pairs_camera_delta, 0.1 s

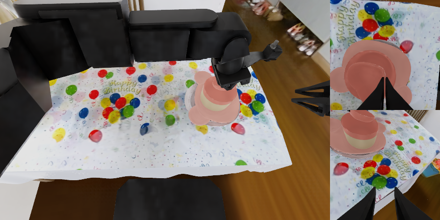R 391 -41 430, -62 -20 76, 51 -84 19, 29. L 184 -67 423, 35 45 82, 8 86 -50, 2. Base. Camera 473, 0 -50 -86

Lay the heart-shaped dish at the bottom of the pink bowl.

R: position x=+0 y=+0 z=+0 rotation rx=-0.1 ry=+0.0 rz=+0.1 grip=+1 | L: position x=+1 y=-2 z=+3 rotation rx=+0.8 ry=+0.3 rz=+0.0 grip=-2 | base forward=+0 left=+0 turn_left=+0.0
